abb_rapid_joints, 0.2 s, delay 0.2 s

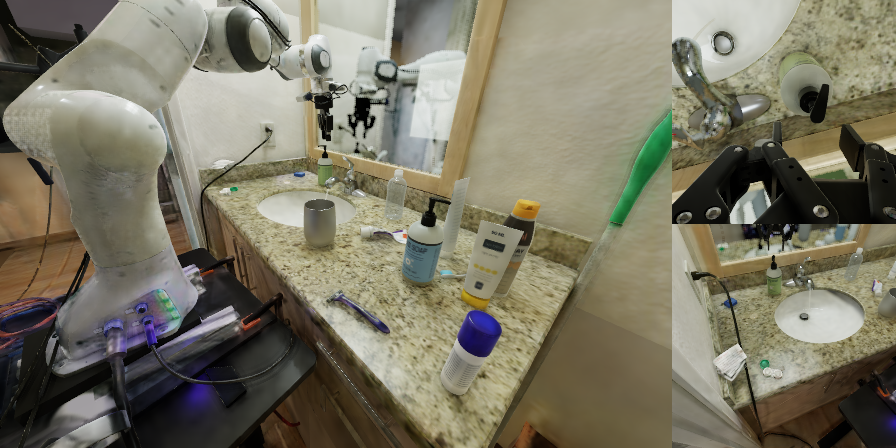R joints 18 46 4 -53 -6 102 48, 740 251 214, 8 -3 -100, 46 89 1, 53. Camera -17 -508 327, 66 61 -44, 68 -73 2
MoveAbsJ [17.9,45.8,3.5,-52.8,-6.2,102.3,47.9], vmax, fine, tool0;
g_MoveTo 52.8;

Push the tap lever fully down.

MoveAbsJ [13.1,26.1,1.2,-87.0,-12.4,128.8,34.2], vmax, fine, tool0;
g_MoveTo 6.2;
